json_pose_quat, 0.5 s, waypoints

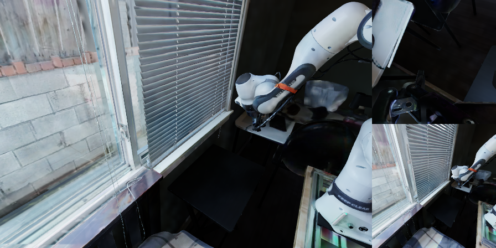R 263 400 258, 49 -26 -83, -84 -41 -36, 85. Camera -692 251 781, 71 48 -52, 58 -82 4
{"arm": {"position": [0.263, 0.400, 0.258], "rotation": [0.032, -0.787, 0.543, -0.289], "gripper": 0.085}}

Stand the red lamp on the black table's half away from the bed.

{"arm": {"position": [0.457, 0.406, 0.216], "rotation": [0.062, -0.748, 0.347, -0.562]}}
